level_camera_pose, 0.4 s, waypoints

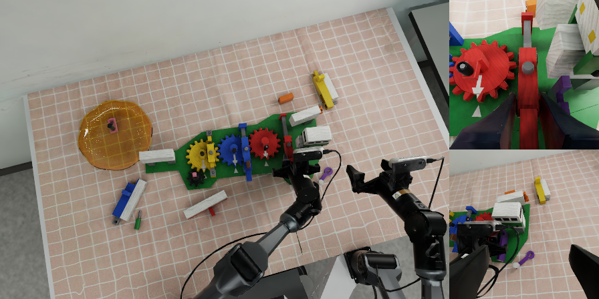R 375 921 197, -22 69 69, 97 13 18, 92. L 214 1128 272, -8 71 70, 99 1 11, 26. Camera 1180, 0 97 26, 100 0 0
R594730299478569569597513518092 L553782318492571570599501511026

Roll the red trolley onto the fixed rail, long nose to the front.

R603730308492568573600504507091 L553782318492572569599500511036
